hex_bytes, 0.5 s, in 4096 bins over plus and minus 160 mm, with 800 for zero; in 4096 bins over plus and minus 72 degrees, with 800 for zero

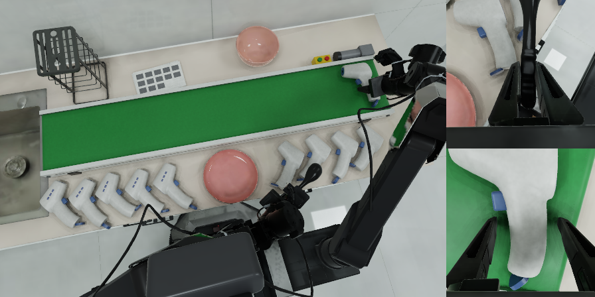R 482 789 417, -15 89 43, 94 0 33, 60. L 186 749 55, 54 66 52, 70 -2 -71, 15. Camera 855, 0 97 25, 100 0 0

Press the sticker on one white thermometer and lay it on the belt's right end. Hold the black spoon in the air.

8497C56607E27FE84A6E2800800800800800800FFF
